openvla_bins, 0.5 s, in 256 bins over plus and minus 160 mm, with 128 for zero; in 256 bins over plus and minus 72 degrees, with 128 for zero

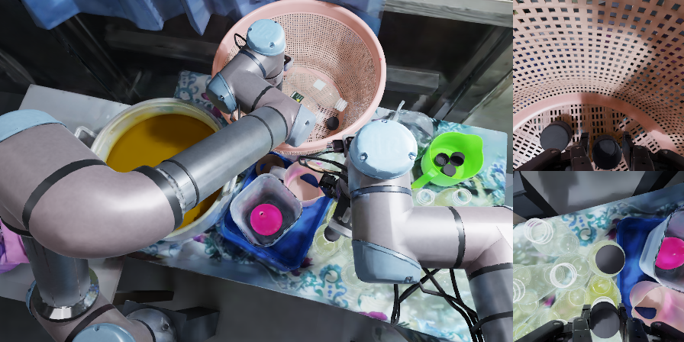R 187 69 729, 11 31 94, -87 -44 24, 32. L 33 -167 999, 5 31 95, -48 -82 30, 40. Camera 928, -10 -31 -95

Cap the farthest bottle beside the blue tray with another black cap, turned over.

128 128 128 128 128 128 150 128 128 128 128 128 128 0
